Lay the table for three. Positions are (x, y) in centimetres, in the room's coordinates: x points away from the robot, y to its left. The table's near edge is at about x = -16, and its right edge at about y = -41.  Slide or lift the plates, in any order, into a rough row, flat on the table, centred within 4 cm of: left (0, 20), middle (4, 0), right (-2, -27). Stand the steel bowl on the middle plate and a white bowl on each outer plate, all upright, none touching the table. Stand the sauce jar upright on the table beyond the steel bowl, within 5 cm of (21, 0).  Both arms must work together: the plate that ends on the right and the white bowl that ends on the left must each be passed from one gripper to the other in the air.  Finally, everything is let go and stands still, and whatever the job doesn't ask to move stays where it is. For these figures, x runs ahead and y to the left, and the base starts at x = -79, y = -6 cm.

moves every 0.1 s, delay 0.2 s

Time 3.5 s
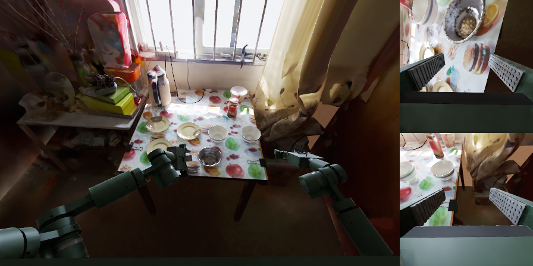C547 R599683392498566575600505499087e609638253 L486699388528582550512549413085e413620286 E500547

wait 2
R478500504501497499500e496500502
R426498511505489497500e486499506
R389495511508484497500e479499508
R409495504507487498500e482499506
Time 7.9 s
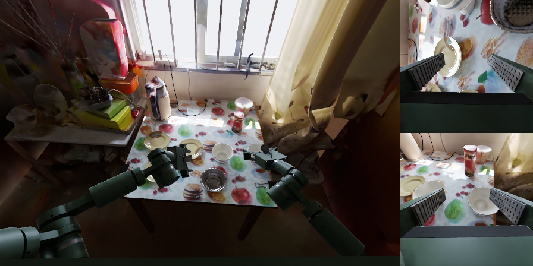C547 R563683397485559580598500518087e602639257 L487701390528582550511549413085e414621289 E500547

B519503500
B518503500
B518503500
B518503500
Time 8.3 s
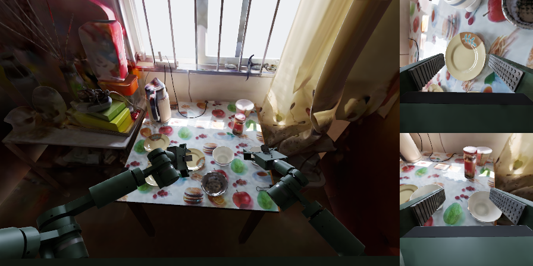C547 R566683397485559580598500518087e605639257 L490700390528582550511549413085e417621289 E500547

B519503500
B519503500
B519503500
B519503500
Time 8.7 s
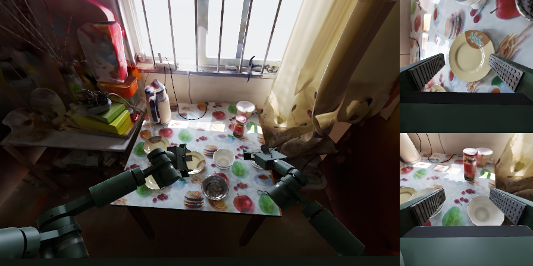C547 R564683396485559580598500519087e605639256 L489701389528582550512549413085e416621287 E500547

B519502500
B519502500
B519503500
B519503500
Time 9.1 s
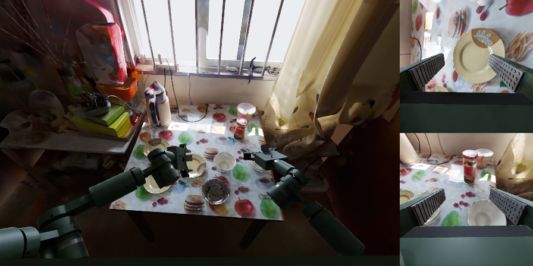C547 R563684401485559580598500518087e603640261 L488701394528582550511549413085e415622293 E500547

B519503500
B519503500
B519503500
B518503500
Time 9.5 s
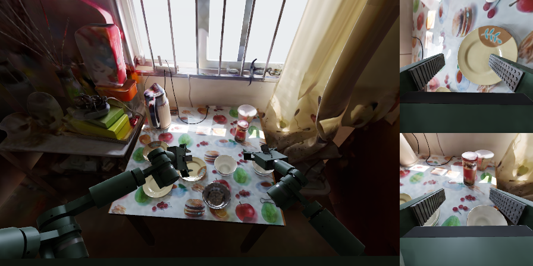C547 R563683396485559580598500518087e602639256 L488701389528582550511549413085e414621288 E500547

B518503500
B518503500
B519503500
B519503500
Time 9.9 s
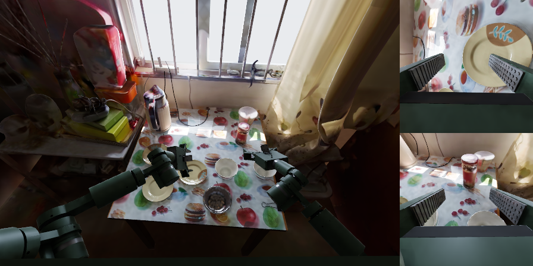C547 R564681396485559580598500518087e604637256 L489699389528582550511549413085e416619288 E500547

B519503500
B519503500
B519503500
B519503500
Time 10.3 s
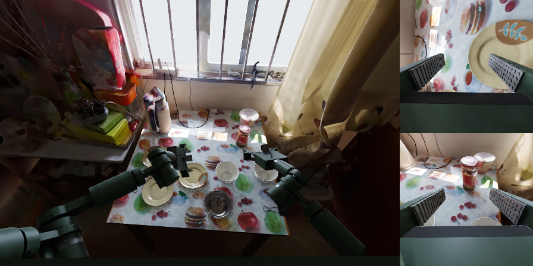C547 R567683395486559580598500518087e606639255 L492701388528582550511549413085e418621288 E500547

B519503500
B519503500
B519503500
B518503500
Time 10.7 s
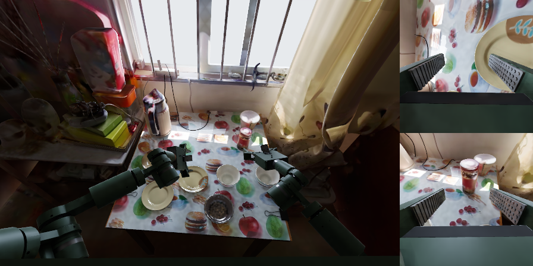C546 R566681398485559580598500518087e605637258 L490699391528582550511549413085e417619290 E500547

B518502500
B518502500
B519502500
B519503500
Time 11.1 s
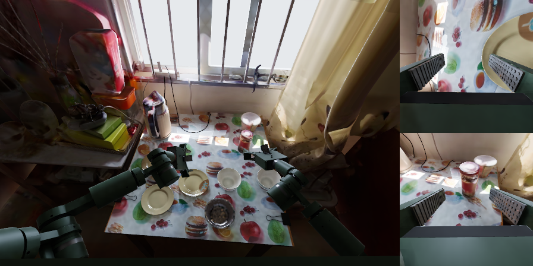C546 R560676401484559579598500520087e602632261 L485694392527582550513549414085e413614291 E500547

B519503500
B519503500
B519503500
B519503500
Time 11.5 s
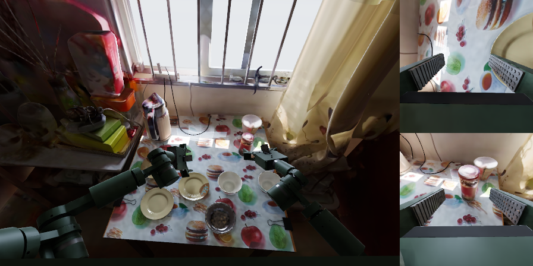C547 R565681393486559580598500518087e604637253 L490699387528582550511549413085e416619286 E500547

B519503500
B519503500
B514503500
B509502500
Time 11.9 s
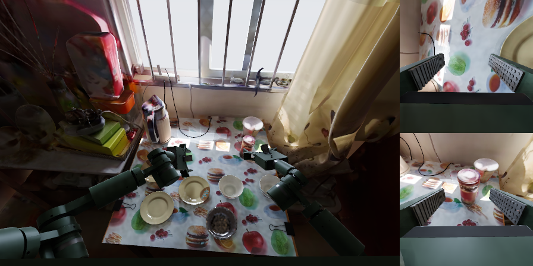C547 R569680395486559580598500518087e608635254 L493697388528582550511549413085e419617287 E500547

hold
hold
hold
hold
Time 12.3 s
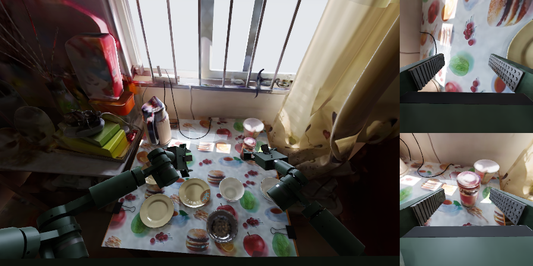C547 R563681400485559580598500518087e603637260 L488699393528582550511549413085e415618293 E500547

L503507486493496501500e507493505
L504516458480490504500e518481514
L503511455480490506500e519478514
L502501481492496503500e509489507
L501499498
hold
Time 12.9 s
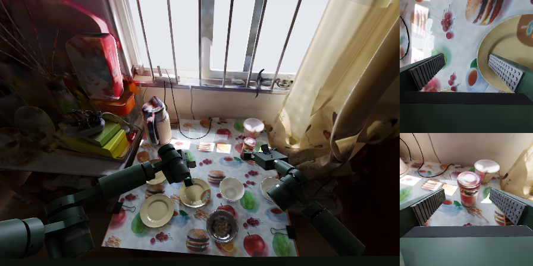C547 R563681400485559580598500518087e603637260 L489704379519593533520529406085e420613297 E500547

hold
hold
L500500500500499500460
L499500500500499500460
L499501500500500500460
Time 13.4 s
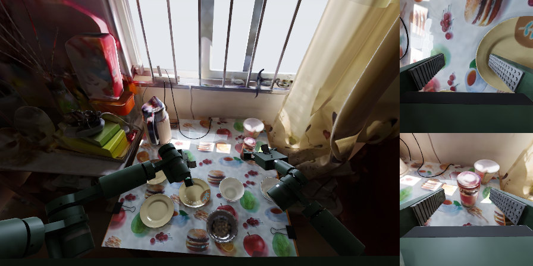C547 R563681400485559580598500518087e603637260 L489704379518593532520529406080e420613297 E500547

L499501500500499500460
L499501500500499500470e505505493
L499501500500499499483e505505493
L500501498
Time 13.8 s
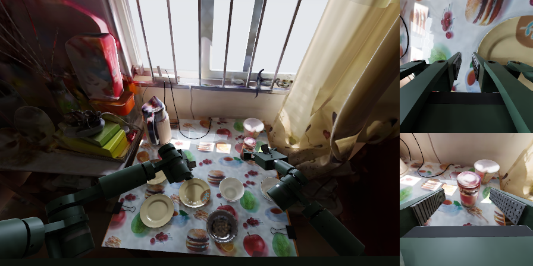C547 R563681400485559580598500518087e603637260 L488704379518593533521529407015e420613297 E500547

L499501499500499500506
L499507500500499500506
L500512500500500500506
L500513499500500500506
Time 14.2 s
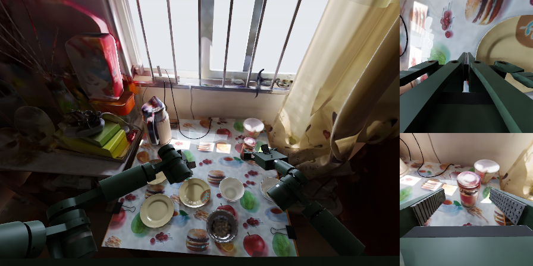C547 R563681400485559580598500518087e603637260 L488705379518593533522529407000e421614295 E500547

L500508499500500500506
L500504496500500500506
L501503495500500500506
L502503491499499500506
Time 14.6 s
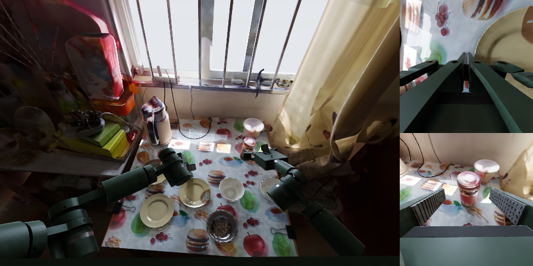C547 R563681400485559580598500518087e603637260 L488709378518593533522529407000e422614295 E500547

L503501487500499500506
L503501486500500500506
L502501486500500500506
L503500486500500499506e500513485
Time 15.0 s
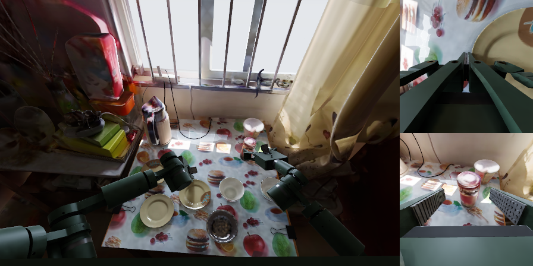C547 R563681400485559580598500518087e603637260 L489709374518593533522529407000e422617292 E500547

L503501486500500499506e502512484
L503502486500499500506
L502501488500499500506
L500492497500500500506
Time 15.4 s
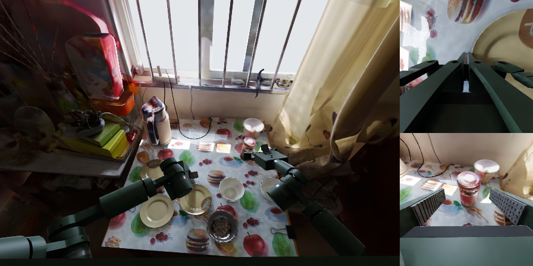C547 R563681400485559580598500518087e603637260 L491709368518593533521529407000e421621287 E500547

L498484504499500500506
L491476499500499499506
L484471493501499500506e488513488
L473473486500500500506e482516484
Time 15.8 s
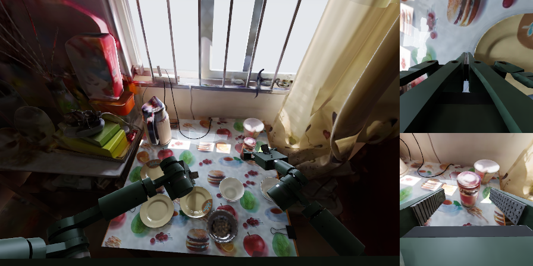C547 R563681400485559580598500518087e603637260 L490704367518593532521528406000e420623286 E500547

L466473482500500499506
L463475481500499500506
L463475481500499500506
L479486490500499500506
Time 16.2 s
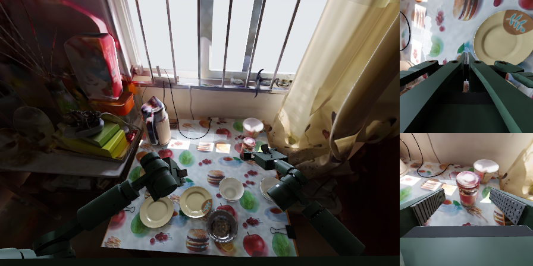C547 R563681400485559580598500518087e603637260 L478692360518593533521529407000e412629281 E500547

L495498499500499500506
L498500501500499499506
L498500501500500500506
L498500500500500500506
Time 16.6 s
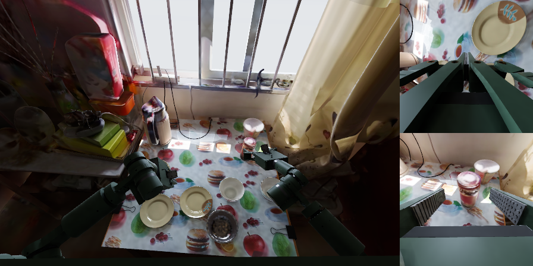C547 R563681400485559580598500518087e603637260 L471687356518593532522528407000e406631278 E500547

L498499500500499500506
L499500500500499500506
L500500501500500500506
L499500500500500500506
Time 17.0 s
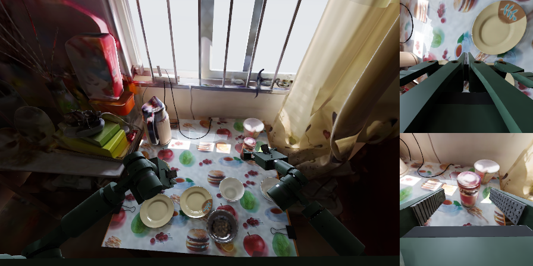C547 R563681400485559580598500518087e603637260 L471687356518593532522528407000e406631278 E500547

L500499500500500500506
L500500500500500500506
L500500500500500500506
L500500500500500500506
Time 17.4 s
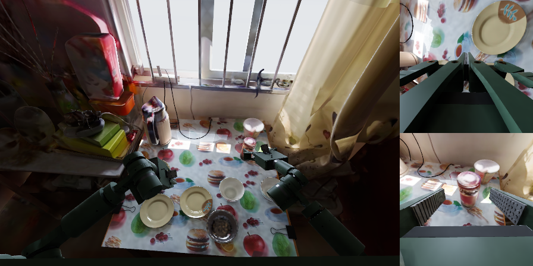C547 R563681400485559580598500518087e602637261 L471687356518593532522528407000e406631278 E500547

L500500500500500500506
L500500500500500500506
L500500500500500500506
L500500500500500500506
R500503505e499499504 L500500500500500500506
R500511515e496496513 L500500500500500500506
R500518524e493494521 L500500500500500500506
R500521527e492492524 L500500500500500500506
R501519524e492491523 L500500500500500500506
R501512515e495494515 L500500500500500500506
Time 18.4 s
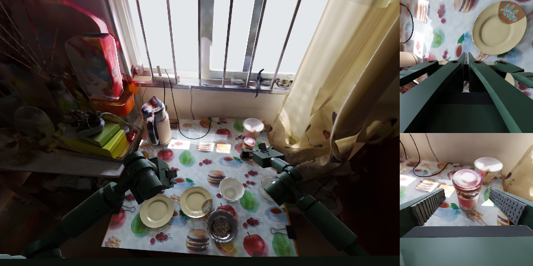C547 R563688408485559580598500518087e601635266 L471687357518593532522528407000e406631278 E500547

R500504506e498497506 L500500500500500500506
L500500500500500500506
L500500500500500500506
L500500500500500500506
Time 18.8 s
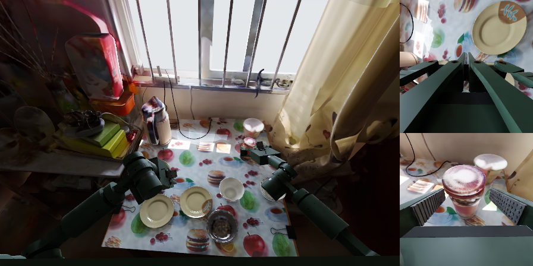C547 R563692413485559580598500518087e599633272 L471687357518593532522528407000e406631278 E500547

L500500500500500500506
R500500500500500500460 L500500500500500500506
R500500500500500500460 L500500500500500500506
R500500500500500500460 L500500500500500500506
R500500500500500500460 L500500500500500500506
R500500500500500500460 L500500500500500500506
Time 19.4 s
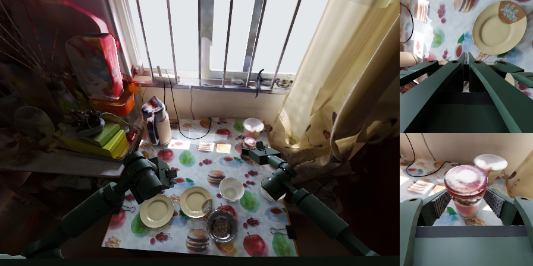C547 R563692413485559580598500518064e599633272 L471687357518593532522528407000e406631278 E500547

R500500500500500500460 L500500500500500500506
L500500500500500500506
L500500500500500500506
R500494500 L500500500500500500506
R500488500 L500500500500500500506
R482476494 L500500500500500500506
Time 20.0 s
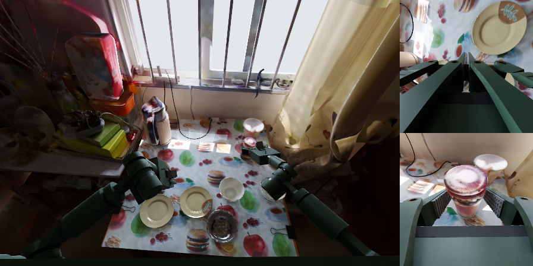C547 R563692413485559580598500518064e598633271 L471687357518593532522528407000e406631278 E500547

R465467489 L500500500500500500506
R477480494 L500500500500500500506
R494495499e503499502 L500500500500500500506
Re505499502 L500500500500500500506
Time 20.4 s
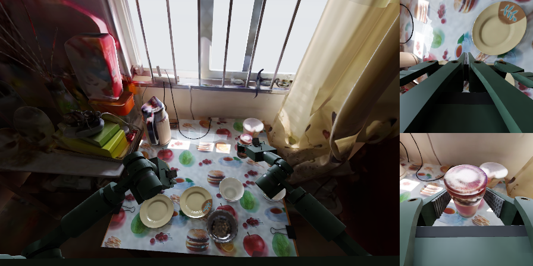C547 R555682410485559579598500518064e596634270 L471687357518593532522528407000e406631278 E500547

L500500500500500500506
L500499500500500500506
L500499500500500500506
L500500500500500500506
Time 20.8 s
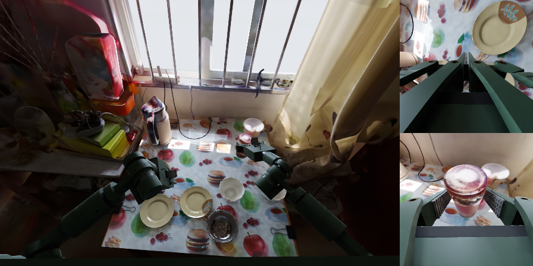C547 R554682410485559580598500518064e596633271 L471687357518593532522528407000e406631278 E500547

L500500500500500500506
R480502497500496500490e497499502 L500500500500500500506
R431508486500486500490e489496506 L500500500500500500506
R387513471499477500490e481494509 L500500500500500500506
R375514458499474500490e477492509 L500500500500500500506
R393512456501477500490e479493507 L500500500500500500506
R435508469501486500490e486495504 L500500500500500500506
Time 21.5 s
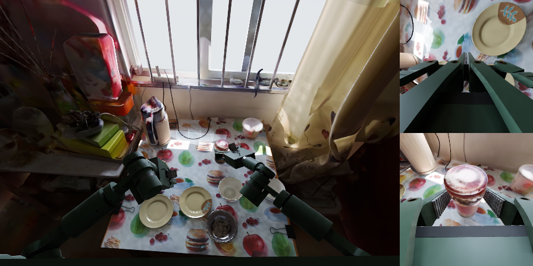C547 R519686400465559573591501543064e591632273 L471687357518593532522528407000e406631278 E500547

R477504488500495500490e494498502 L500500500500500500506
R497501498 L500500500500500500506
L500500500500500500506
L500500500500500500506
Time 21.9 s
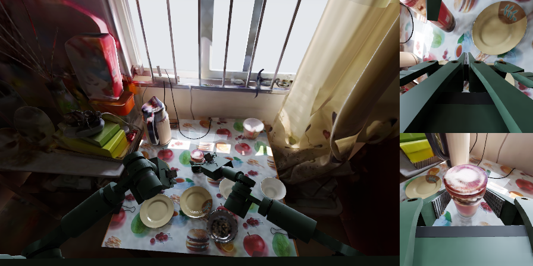C547 R495688390453558566581500558064e586630275 L471687357518593532522528407000e406631278 E500547

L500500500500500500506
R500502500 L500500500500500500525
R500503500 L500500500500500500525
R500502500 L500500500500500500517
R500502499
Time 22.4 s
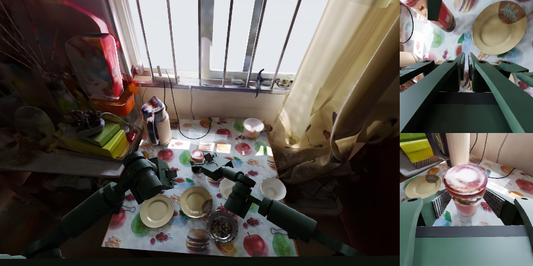C547 R495689390453558566581500558064e586630275 L471687357518593532522528407014e406631278 E500547

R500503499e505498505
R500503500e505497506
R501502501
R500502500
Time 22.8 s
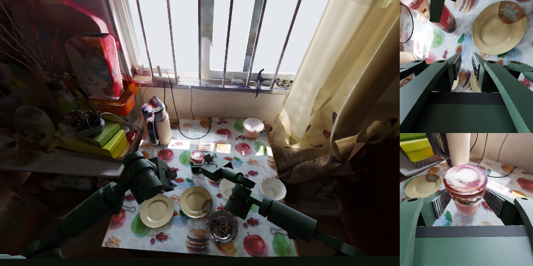C547 R495690389453558566581500558064e587630276 L471687357518593532522528407023e406631278 E500547

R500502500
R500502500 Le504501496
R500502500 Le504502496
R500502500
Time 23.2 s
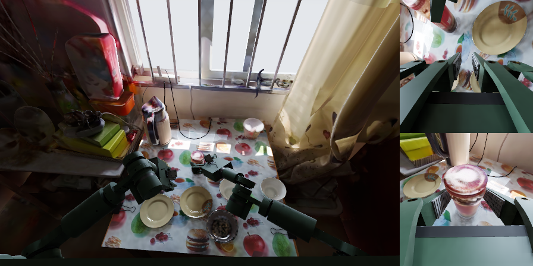C547 R495691390453558566581500558064e587629276 L471687357518593532522528407023e406631278 E500547

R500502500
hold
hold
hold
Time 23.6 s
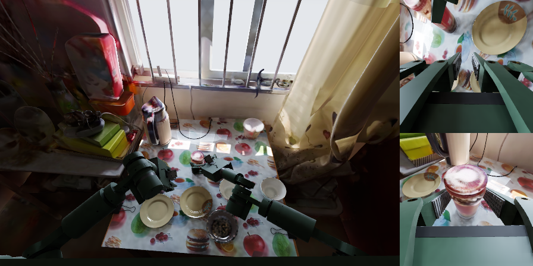C547 R495692390453558566581500558064e586629276 L471687357518593532522528407023e407632277 E500547

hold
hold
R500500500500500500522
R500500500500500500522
